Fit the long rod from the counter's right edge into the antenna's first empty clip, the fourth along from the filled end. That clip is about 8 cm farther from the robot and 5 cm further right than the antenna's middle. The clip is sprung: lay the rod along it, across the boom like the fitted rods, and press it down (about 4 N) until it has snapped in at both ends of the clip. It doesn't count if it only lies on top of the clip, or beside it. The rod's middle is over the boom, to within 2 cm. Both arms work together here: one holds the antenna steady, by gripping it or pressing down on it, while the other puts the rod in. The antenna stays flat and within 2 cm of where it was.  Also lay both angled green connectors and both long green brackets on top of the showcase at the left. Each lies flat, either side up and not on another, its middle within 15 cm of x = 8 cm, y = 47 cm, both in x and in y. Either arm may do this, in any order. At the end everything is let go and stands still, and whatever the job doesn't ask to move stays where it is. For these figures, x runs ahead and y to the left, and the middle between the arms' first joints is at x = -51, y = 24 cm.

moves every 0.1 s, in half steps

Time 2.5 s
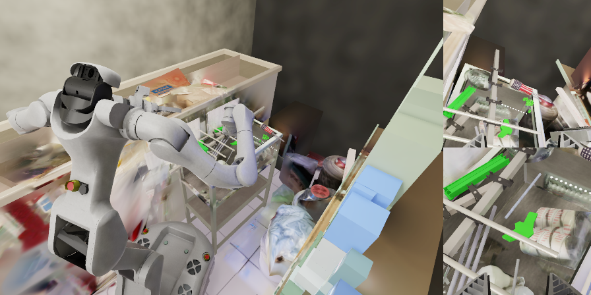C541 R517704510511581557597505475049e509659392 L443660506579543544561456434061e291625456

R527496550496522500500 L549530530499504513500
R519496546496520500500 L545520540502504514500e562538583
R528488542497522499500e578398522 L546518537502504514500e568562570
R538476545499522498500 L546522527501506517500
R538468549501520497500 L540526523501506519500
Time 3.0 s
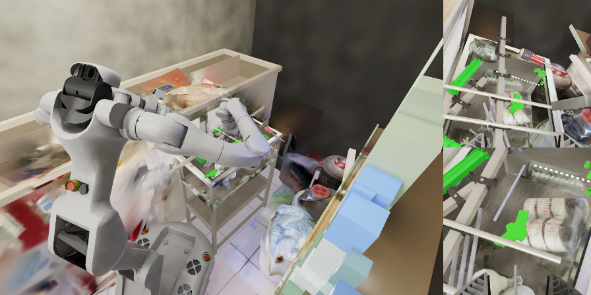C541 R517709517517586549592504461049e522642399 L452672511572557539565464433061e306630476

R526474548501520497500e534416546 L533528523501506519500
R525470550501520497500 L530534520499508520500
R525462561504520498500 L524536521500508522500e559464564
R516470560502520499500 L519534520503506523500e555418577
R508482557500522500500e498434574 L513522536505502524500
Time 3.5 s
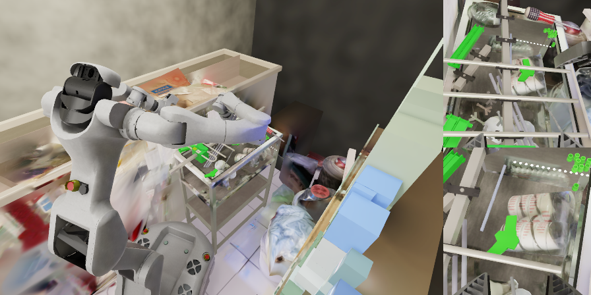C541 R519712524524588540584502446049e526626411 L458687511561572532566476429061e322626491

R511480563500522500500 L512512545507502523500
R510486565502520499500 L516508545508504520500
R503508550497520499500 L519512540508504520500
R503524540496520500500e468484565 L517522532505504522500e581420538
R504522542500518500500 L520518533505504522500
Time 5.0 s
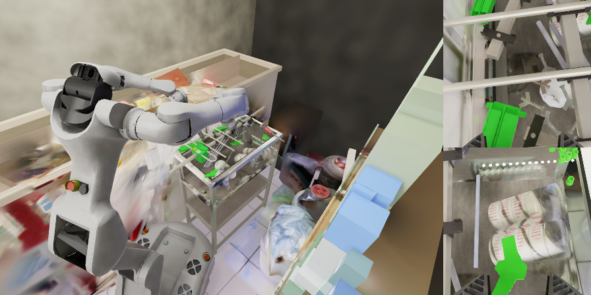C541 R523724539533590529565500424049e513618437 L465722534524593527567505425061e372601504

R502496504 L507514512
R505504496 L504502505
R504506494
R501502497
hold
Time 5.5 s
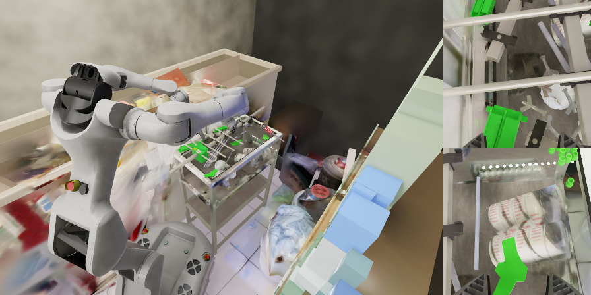C541 R523724539533590529565500424049e513618437 L466723535524593527567505426061e374601504

hold
hold
hold
L501510508501502502500
L502520516
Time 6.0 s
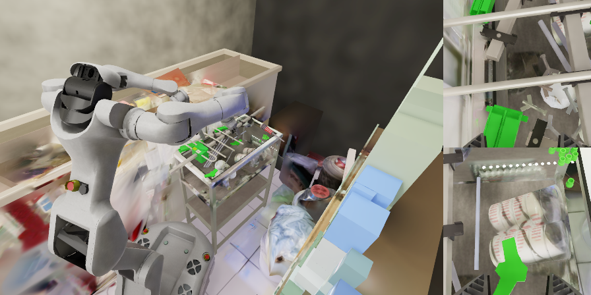C541 R523724539533590529565500424049e513617437 L466724536523594527566505425061e376601503

L503530529499504503500
L502540532497506503500
L503544533498506505500
L504544531500506504500
L504542524
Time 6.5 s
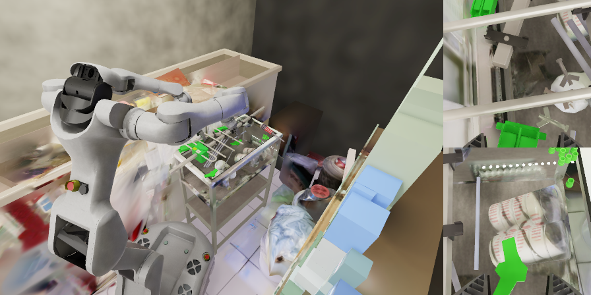C541 R523724539533590529565500424049e513617437 L467733544522594524563505422061e385604500

L503540518498504501500
L504536509
L502530506
L503528501498500501500
L502526504
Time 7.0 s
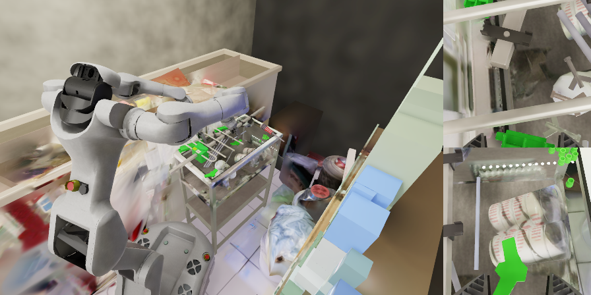C541 R523724539533590529565500424049e513617437 L468741546523595522562504422061e391608496

L499522503499500498500e504520494
L500522500e501520497
L503514501
L503504501
L505500502499500498495
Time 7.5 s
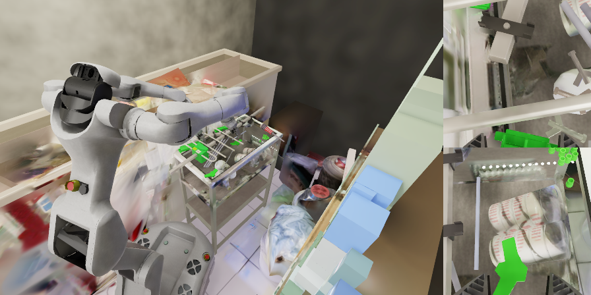C541 R523724539533590529565500424049e513617437 L467744546523595521562502422060e392610496

L503500503500500500495
L501500502500500500494
L500500500500502500494
L500500500500500500495
L502500499500500500494
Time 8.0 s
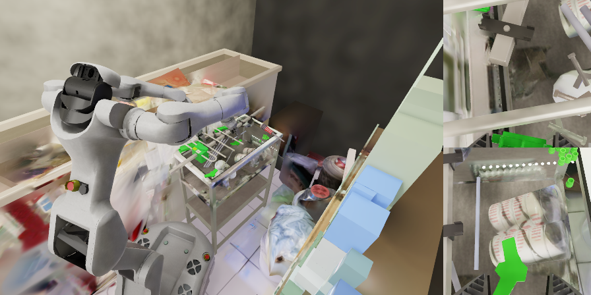C541 R523724539533590529565500424049e513617437 L468744546523595521562502421051e392610495

L500500500500500500495
L500500500500500500494
L500500500500500500507
hold
hold
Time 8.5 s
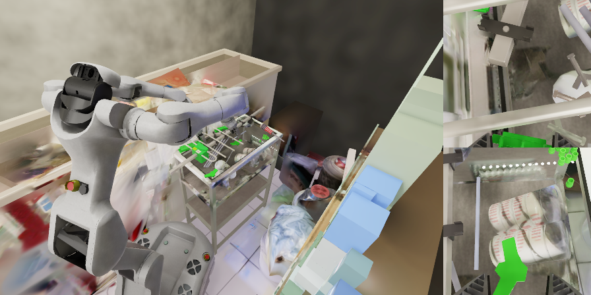C541 R523724539533590529565500424049e513617437 L468744546523595521562502421051e392611495

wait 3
L496500502500492500500
L494500502500484500500
L492502501500478500500
L490502502500474500500
L488504503500472500500
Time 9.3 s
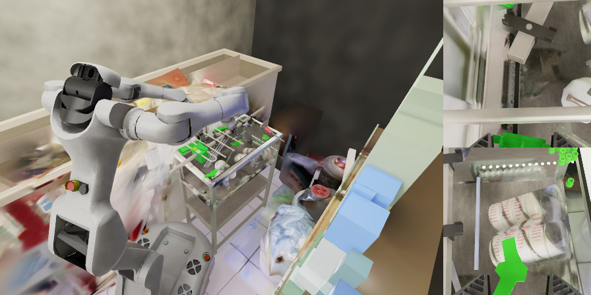C541 R523724539533590529565500424049e513617437 L466743547519595525574503433049e390612496

L488504503500472500507
L489504500500476500500
L489504500500480500500
L493504499500490500500
L495504498
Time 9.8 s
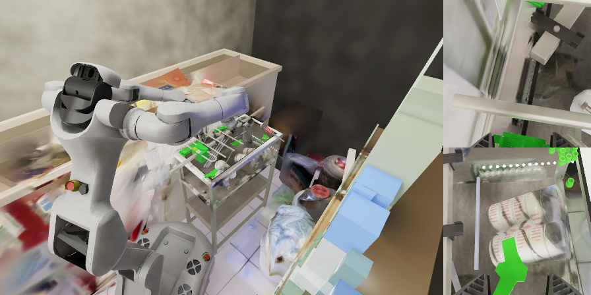C541 R523724539533590529565500424049e513617437 L464743548515595528584503445047e388614497

L497504497
L497504497
L497504497
L497504497
L497504497
L497504497
L497504497498500501514
L497504497498500501513
L499502498500500500508
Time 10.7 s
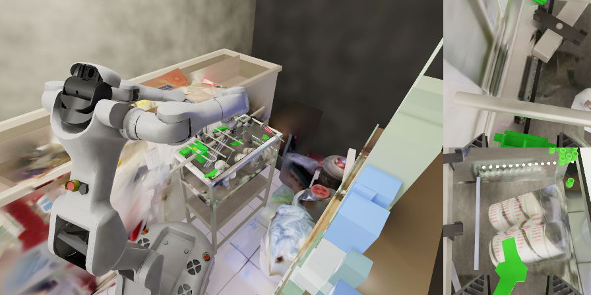C541 R523724539533590529565500424049e513617437 L464743548515595528584503445059e388615497

hold
hold
hold
L499484498
L500470494
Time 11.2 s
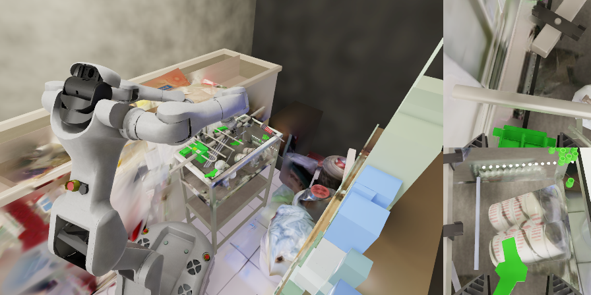C541 R523724539533590529565500424049e513617437 L463743547515595527584503445059e387614498

L504438490
L505416487
L501412482501500497507
L495420476503500497507
L475434460507502495500
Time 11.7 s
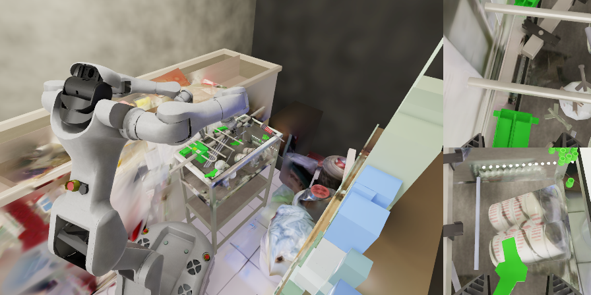C541 R523724539533590529565500424049e513617437 L462726540516595528583503445065e375607503

L458446446508504492500e412460523
L440458432509504490500e408440518
L435454436511504489500
L436468438512504487500
L425492444514506488500e419480499
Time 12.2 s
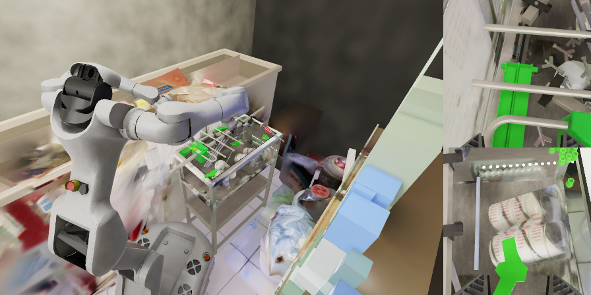C541 R523724539533590529565500424049e513617437 L446720522523591535581502441065e354599506

L429510449511506489500e429498495
L444510458510504487500
L464526476511504489500
L475542486508504492500
L498554505507504491500e501536497
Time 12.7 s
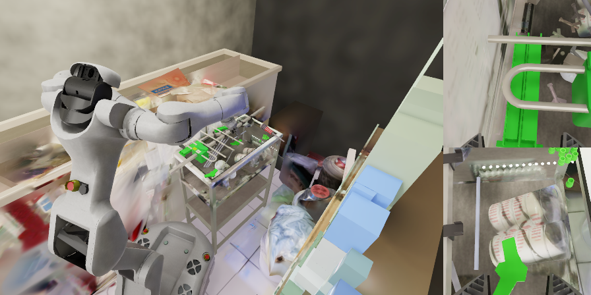C541 R523724539533590529565500424049e513617437 L435727515532585541578501438065e342604504

L511564517507504491500e514542498
L518550523508504492500
L513540512505504496500
L509522505
L505506502
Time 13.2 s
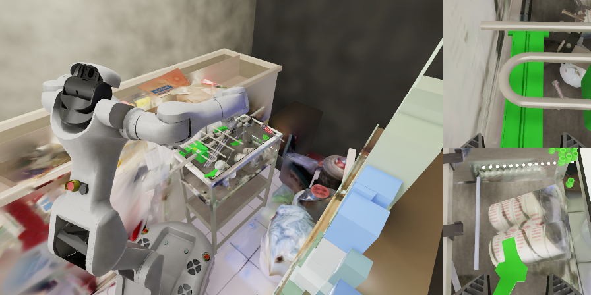C541 R523724539533590529565500424049e513617437 L436737519536583544577500436065e345611504

L504498500
L504496500
L504496500
L504496500
L504498500
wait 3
R500512504500496500500 L507504506
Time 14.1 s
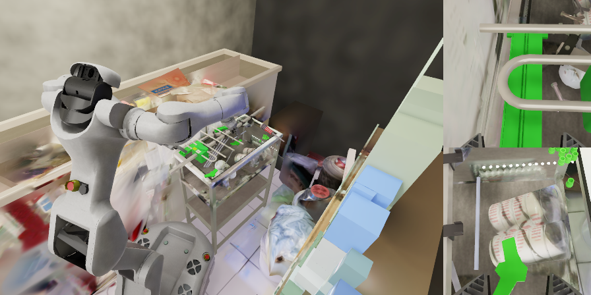C541 R523724540533590529565501424049e513618437 L437737519537582544577500436065e345611504

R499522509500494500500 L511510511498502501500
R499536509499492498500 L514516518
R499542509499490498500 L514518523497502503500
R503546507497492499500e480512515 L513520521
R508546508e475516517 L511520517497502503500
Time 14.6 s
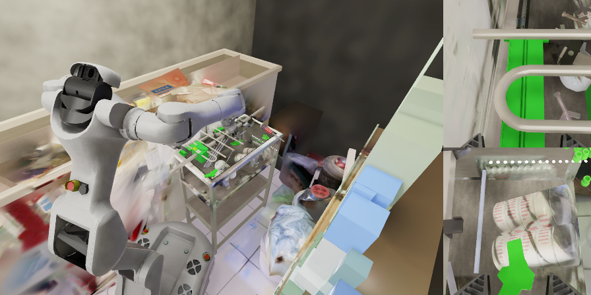C541 R524732543532590531569500428049e509621440 L440741523537583542575500434065e349612505

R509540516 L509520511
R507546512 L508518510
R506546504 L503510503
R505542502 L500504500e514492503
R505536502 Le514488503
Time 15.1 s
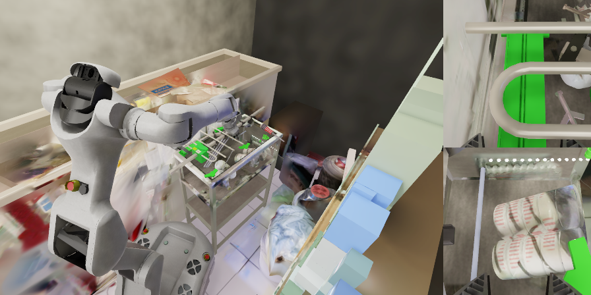C541 R527740547532589531569500428049e502628443 L441744524536584541575500434065e352612505

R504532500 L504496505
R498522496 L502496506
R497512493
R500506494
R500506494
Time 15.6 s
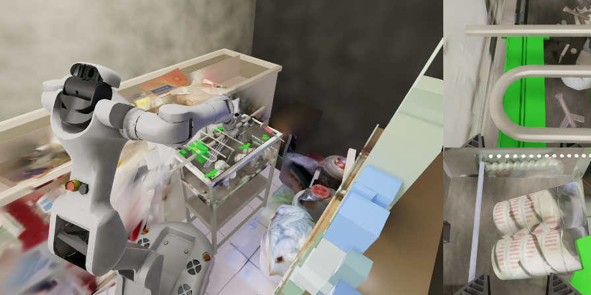C541 R527743547532590531570500428049e498631444 L442744524536584541575500434065e353611505

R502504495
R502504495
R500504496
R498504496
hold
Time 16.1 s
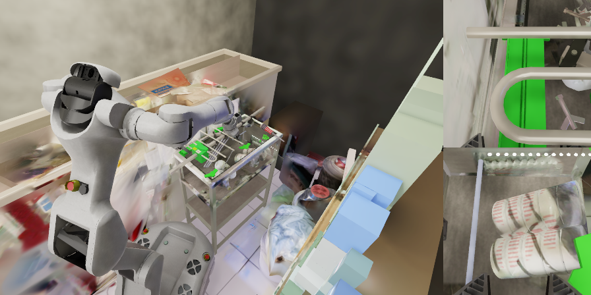C541 R527744547532590531570500429049e498631444 L442744525536584541575500434065e353611505

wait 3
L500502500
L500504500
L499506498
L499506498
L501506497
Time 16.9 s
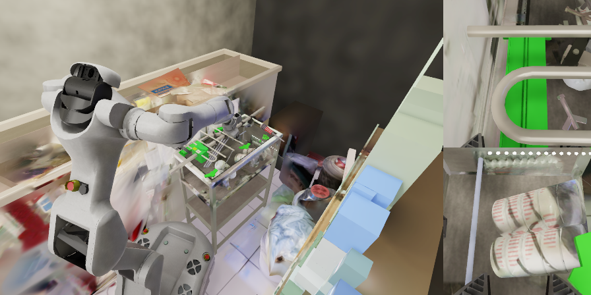C541 R527744547532590531570500429049e498631444 L442744525536584541575500434065e353611505

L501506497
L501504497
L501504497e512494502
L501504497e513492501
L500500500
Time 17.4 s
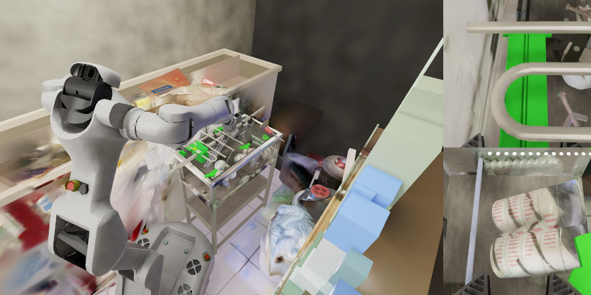C541 R527744547532590531570500429049e498631444 L441745525536584541576500434065e354611505

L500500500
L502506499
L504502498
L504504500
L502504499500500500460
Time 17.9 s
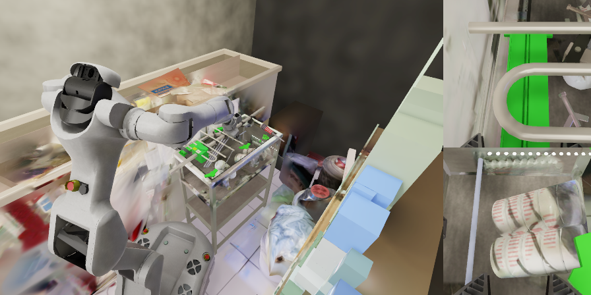C541 R527744547532590531570500429049e498631444 L441745525536584541576500434061e353611505

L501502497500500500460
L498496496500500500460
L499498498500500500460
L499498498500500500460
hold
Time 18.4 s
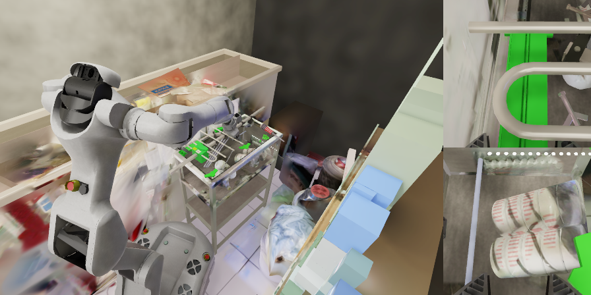C541 R527744547532590531570500429049e498631444 L441745524536584541576500434056e353611505

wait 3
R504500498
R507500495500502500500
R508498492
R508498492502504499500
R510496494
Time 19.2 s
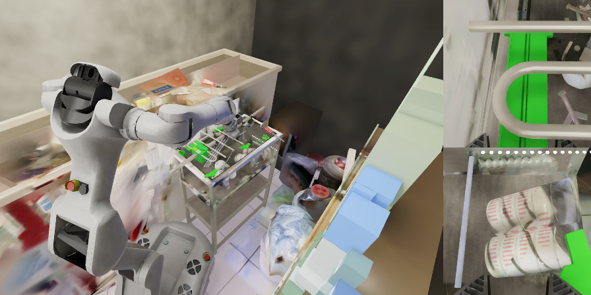C541 R528745544533590530569499427049e500631443 L441745524536584541576500435056e353611505

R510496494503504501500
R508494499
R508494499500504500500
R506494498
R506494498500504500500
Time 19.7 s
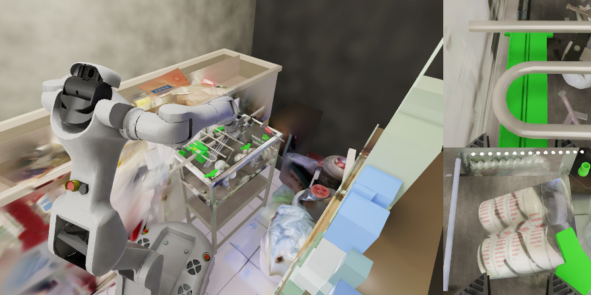C541 R531745543534590529567499426049e502630442 L441745524536584541576500435056e353611505

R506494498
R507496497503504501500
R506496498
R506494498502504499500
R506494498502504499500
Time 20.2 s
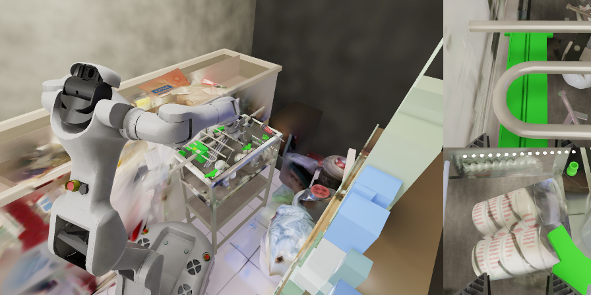C541 R532744541535589529565499424049e504630440 L441745524536584541576500435056e353611505

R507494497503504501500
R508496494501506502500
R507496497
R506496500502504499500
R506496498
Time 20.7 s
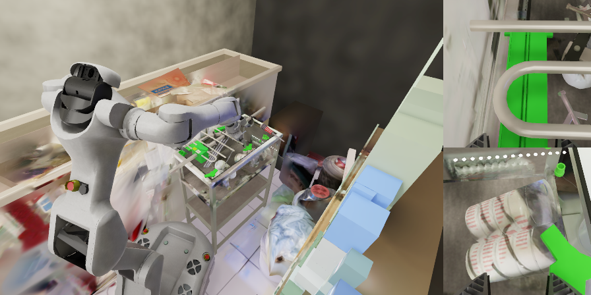C541 R534744539536589528562500422049e506629439 L441745524536584541576500435056e353611505

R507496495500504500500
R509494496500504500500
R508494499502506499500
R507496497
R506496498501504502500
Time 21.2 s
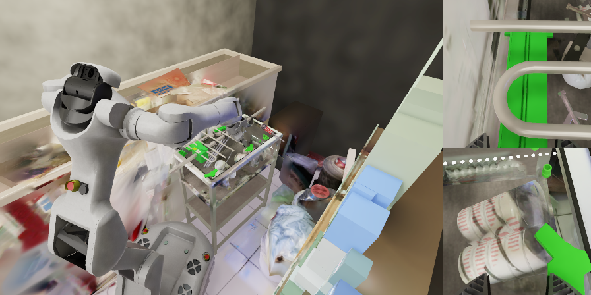C541 R536744537538589527560499420049e507629438 L441745524536584541576500435056e353611505

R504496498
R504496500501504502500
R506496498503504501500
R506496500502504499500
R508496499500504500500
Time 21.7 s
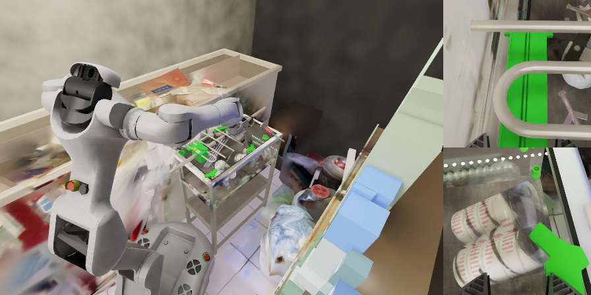C541 R538744536539588527558499418049e508629438 L441745524536584541576500435056e353611505

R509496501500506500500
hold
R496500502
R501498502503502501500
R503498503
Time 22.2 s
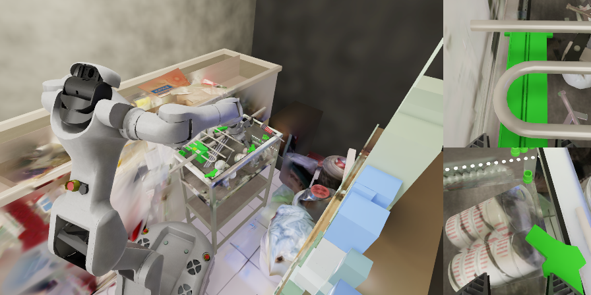C541 R540744535540588526555499417049e507629438 L441745524536584541576500435056e353611505

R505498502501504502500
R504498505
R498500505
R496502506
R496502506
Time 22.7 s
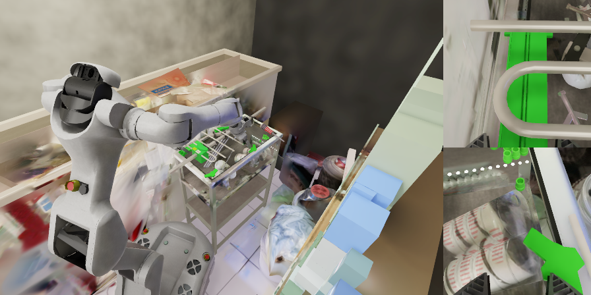C541 R543744536541588525554499416049e507630438 L441745524536584541576500435056e353611505

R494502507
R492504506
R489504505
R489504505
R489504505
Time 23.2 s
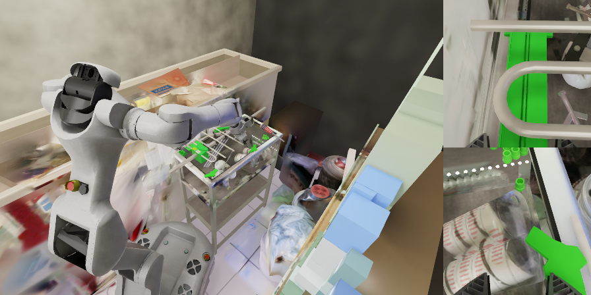C541 R543744536541588525554499416049e506631438 L441745524536584541576500435056e353611505

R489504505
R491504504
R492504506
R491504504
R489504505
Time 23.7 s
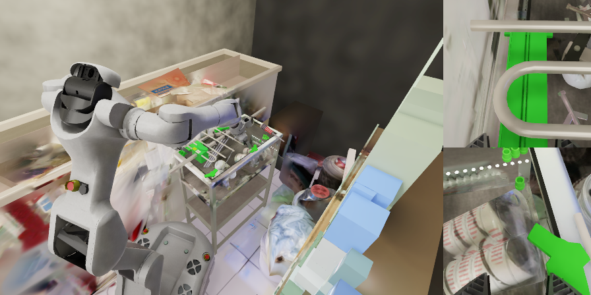C541 R543745536541588525554499416049e505631438 L441745524536584541576500435056e353611505

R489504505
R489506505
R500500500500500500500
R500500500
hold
